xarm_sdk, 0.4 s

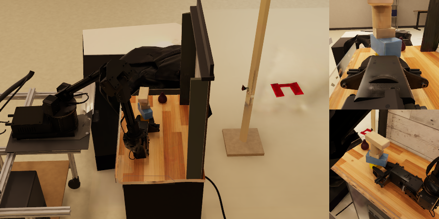R 256 22 29, 12 99 -8, 99 -12 -2, 30. Camera 248 -1024 966, 5 76 -65, 100 -7 0
arm.set_servo_cartesian([255.7, 22.0, 29.2, -166.7, -85.3, 70.0])
arm.set_gripper_position(490)

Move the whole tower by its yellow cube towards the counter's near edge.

arm.set_servo_cartesian([250.0, 21.7, 17.0, -173.9, -84.9, 79.3])
arm.set_gripper_position(318)
